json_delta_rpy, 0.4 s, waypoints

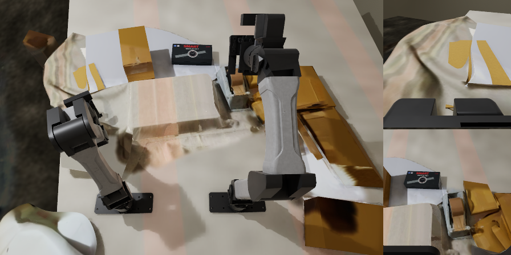R 337 -194 324, 76 2 -65, 2 -100 0, 73. L 385 396 10, 83 47 -30, 49 -87 0, 0. Camera -143 -16 866, 46 -3 -89, -1 -100 2

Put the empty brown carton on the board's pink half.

{"right": {"position": {"x": 0.0, "y": 0.0, "z": -0.1}}, "left": {"position": {"x": -56.2, "y": -77.1, "z": 123.4}, "rotation": {"roll": 0.2, "pitch": -0.4, "yaw": 1.2}}}
